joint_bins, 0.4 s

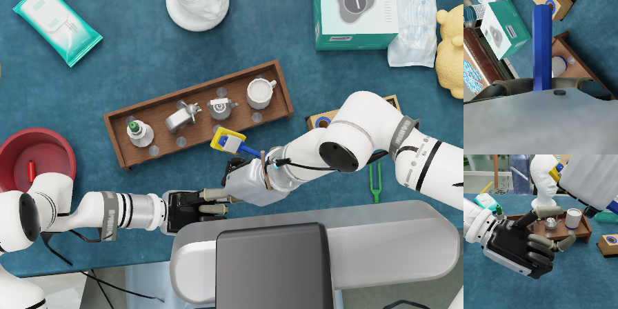R joints 85 -47 32 -95 144 54 68, 333 -97 254, 62 -36 -70, -48 54 -69, 13, tips -6 81 128, -6 121 135, -14 89 82, -31 89 77, -50 95 73. L joints -91 -80 32 -90 109 62 -188, 274 -30 225, 10 -87 48, -11 -49 -87, 52, tips -6 57 131, -5 130 138, 6 83 82, 24 84 76, 43 90 74. Camera 210 -16 1111, 15 -2 -99, -12 -99 0

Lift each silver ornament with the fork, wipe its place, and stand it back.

143 124 115 132 130 126 161 0 128 128 128 128 128 128 128 128 128 128 128 128 128 128 128 114 122 124 104 115 110 116 124 128 128 128 128 128 128 128 128 128 128 128 128 128 128 128
